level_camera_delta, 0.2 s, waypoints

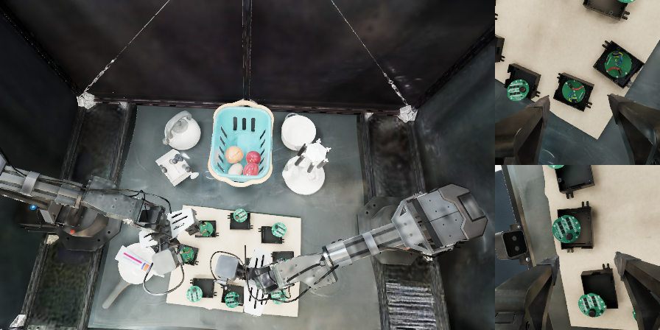R -1 848 -29, -39 91 -13, 20 22 95, 54. L -152 815 93, 36 92 -16, -89 28 -36, 57. Camera 959, 1 94 34, 100 -1 0

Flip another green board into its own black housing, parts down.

R467506494505499495501 L505481513498500482499
